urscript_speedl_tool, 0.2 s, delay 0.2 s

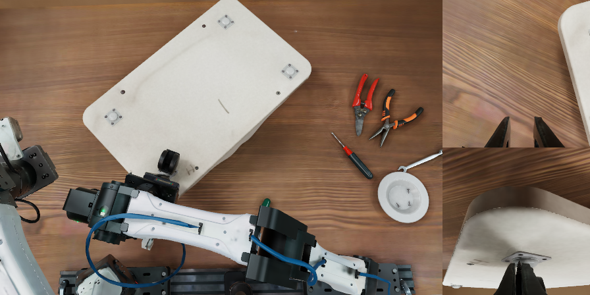R -125 766 171, 19 82 54, -95 1 32, 5. L -337 665 172, -9 91 40, 88 -11 46, 17. Camera 909, -1 95 30, 100 1 0

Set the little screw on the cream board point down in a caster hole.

speedl(in_tool([0.001, 0.000, 0.003, 0.00, 0.00, 0.00]), a=5) # right
rq_move(255) # right
speedl(in_tool([0.000, 0.000, 0.000, 0.00, 0.00, 0.00]), a=5) # left
rq_move(212) # left
